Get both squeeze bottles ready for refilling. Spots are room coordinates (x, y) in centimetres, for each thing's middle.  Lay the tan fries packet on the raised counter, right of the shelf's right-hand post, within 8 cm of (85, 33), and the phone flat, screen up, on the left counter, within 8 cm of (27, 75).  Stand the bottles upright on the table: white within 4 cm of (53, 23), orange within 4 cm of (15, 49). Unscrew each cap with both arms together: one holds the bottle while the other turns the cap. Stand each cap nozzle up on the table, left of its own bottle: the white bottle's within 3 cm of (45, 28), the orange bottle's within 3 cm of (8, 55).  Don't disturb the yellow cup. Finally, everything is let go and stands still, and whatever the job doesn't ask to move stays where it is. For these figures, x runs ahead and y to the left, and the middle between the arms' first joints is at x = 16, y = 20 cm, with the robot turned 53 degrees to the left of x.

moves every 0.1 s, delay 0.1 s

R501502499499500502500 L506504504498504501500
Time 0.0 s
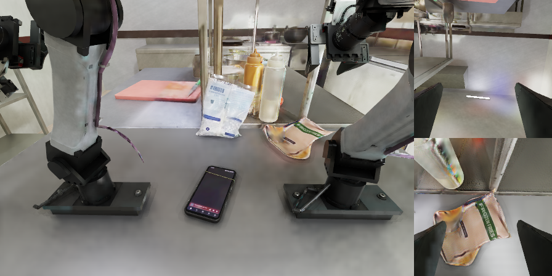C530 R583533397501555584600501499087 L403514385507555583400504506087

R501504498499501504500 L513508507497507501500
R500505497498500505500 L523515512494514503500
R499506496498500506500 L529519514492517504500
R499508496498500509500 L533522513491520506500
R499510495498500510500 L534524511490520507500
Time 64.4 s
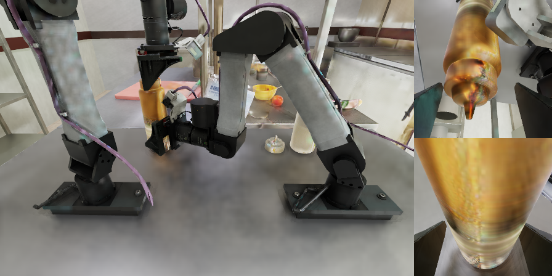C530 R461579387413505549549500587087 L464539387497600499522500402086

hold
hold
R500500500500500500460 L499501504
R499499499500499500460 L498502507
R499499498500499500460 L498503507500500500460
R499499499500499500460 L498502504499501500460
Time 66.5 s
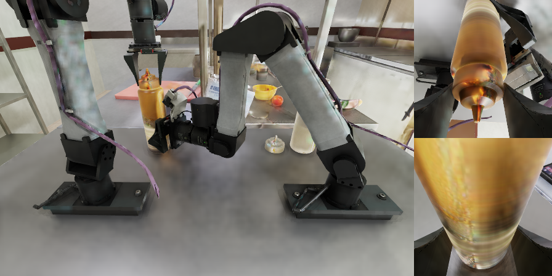C530 R461579388413505550550501587064 L463539390500600497595501532055

L504500496500463500490
L504499496499481500490
L504496496498489499490
L504496496498492499490
L504493498500494498490
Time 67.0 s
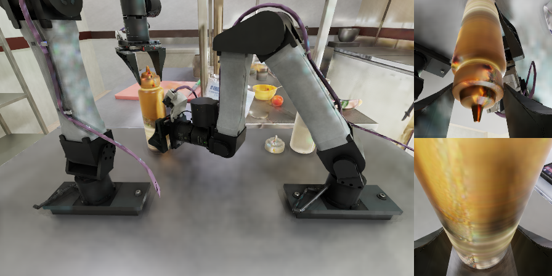C530 R461579388413505550550501587064 L462537390499600499582501557055

L504492499501496498490
L504491499501497498490
L504490499502497498490
L504490499502497497490
L504491498501497497490
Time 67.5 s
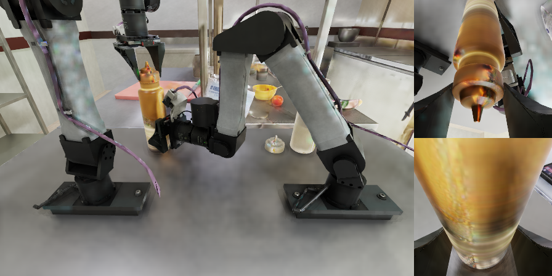C530 R461579388413505550550500587064 L463534390500600500581500558055

L503493497501497498490
L502496497
L501496497
L501496497
L501496497
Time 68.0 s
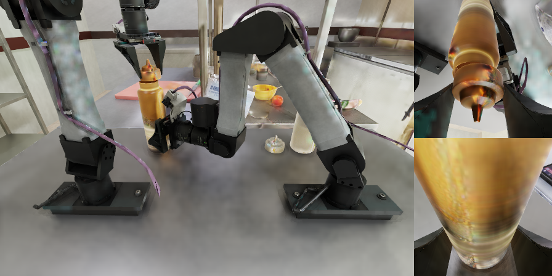C530 R461579388413505549549499587064 L463533390501600501581498559055

L500496497
L500496497
L500497497
L500498498
hold
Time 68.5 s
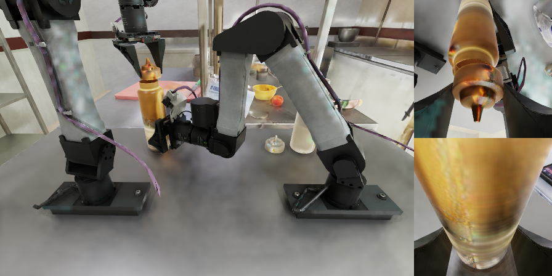C530 R461579388413505549549499587064 L463532390502600503579497561055

hold
hold
R501500500499500501524 L492501499500499500490
R501500500499500500524 L484502500
R501500500499500500520 L471503500499497500490
R501502500 L462506500498497501490
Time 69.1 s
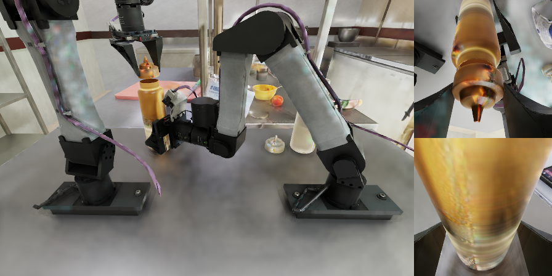C530 R461578388413503549549500587087 L460531391503600504577495564055

R507501497498501498500 L459511499497497501490
R513499494498501497500 L459514498496499501490
R521492490498501496500 L463523497496499501490
R524482488498501496500 L467530498497499501490
R526476487498501496500 L477538497497499500490
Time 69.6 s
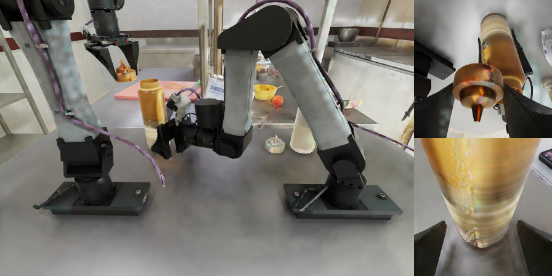C530 R468580384414513549549500587087 L444536391502600502570497571055

R527475486498501496500 L485542496497499500490
R527475486498501496500 L493544495497499500490
R526475486498501495500 L496545494497498500490
R526474487498501495500 L497545494496497500490
R525473487498501496500 L497545494496496500490
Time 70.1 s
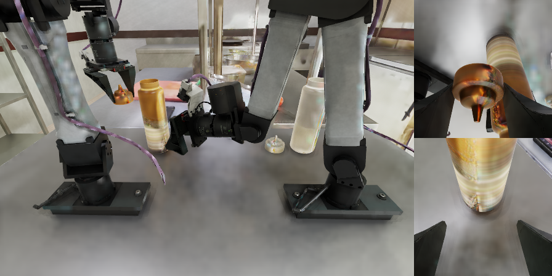C530 R480574376416527547549500587087 L440553392502600502569497573055

R515479493 L498546494497495500490
R506486498 L498547494496494500490
R502496500 L498547493496494500490
R502499500 L498548493495494500490
R502498500 L499537491494496500490
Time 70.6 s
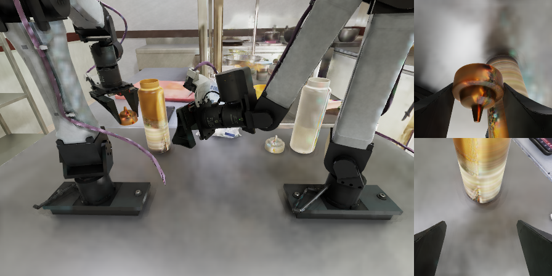C530 R483569375416528547549500587087 L440569393502600504565496576055

R502498501 L499535490493496500490
R501497500 L498534493495497500490
R501498500 L498536492495497500490
L499528489494498500490
L498524490495498500490
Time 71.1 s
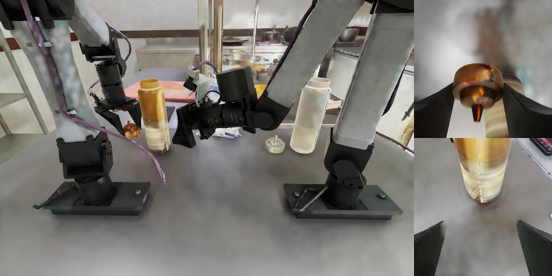C530 R483569374416528547549500587087 L440579392502600502562497578055

L498523492496498500490
L498524491495499500490
L498523489495499500490
L498521490495499500490
L498520490495499500490
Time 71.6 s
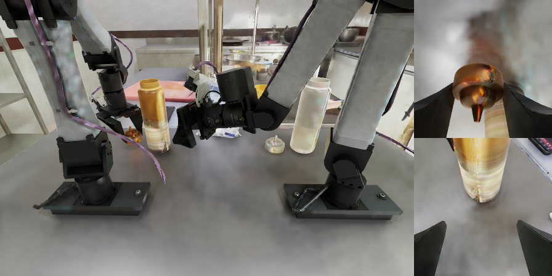C530 R484569374417528548550500587087 L440583393502600502562497578055

L498520490495499500490
L498520490495499500490
L499517489495499500490
L499514489495499500490
L498512490496499500490
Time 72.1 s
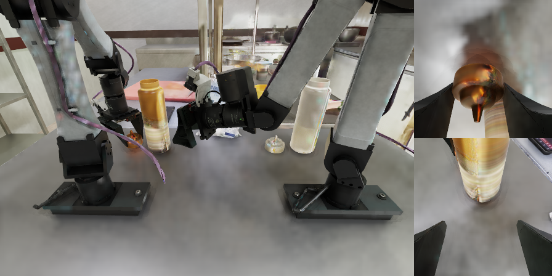C530 R484569374417528548550500587087 L440586393502600502562497578055

L498512491496499500490
L498512490496499500490
L498512490496499500490
L499509491496499500490
L499505496
L499502499
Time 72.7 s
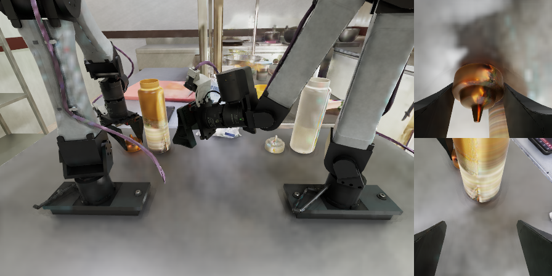C530 R484569374417528548550500587087 L440589390503600498561500579055

hold
hold
hold
L499501500500500501533
L499501500500500501533
L499500500500500501527
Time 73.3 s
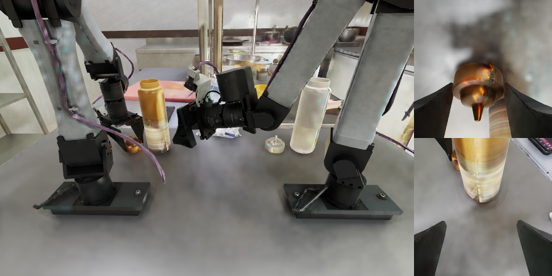C530 R484569374417528548550500587087 L440589390502600498561500579085

hold
L499490500
L500480500
L499463502
L498447511505500501500
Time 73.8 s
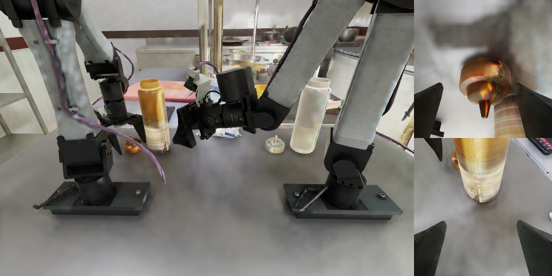C530 R484569374417528548550500587087 L440587386503600491561505579086

L497438518509500501500
L498438517509501501500
L498457514507501501500
L498475513507500501500
L499486508505501501500
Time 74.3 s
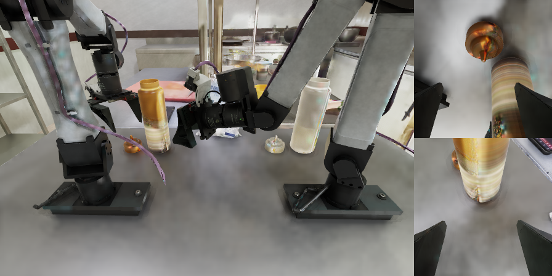C530 R484569374417528548550500587087 L440570389502600495561502579086

L499488506504501500500
L499488506504501500500
L499488506504501500500
L500490506504501500500
L500493504503500500500
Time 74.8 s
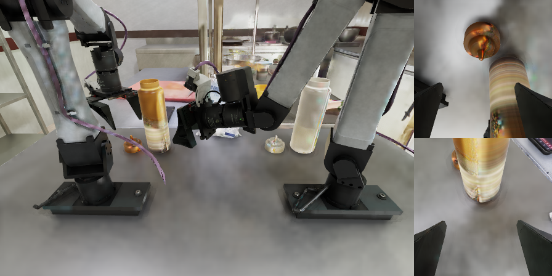C530 R484569374417528548550500587087 L440568390502600497561501579086

L500496502
hold
hold
hold
hold
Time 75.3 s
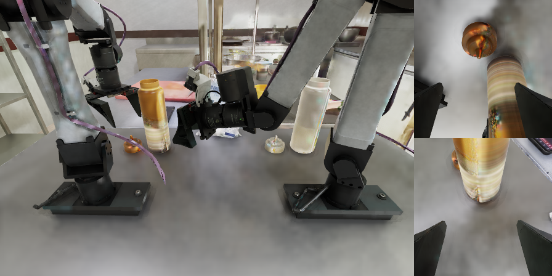C530 R484569374417528548550500587087 L440567391502600499561500579086

hold
hold
hold
hold
hold
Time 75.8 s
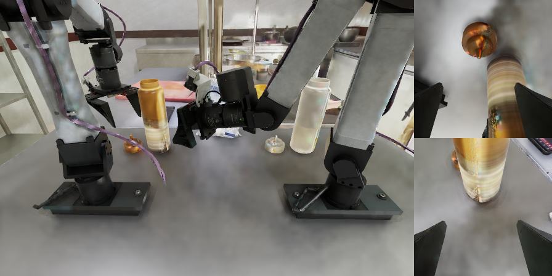C530 R484569374417528548550500587087 L440567391502600499561500579086

hold
hold
hold
hold
hold
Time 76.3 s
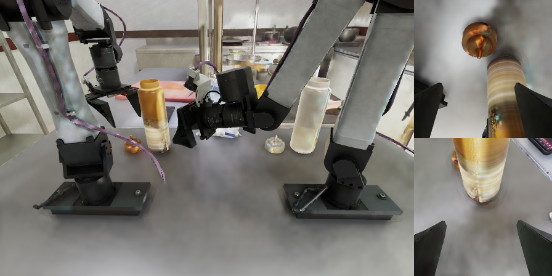C530 R484569374417528548550500587087 L440567391502600499561500579086

done
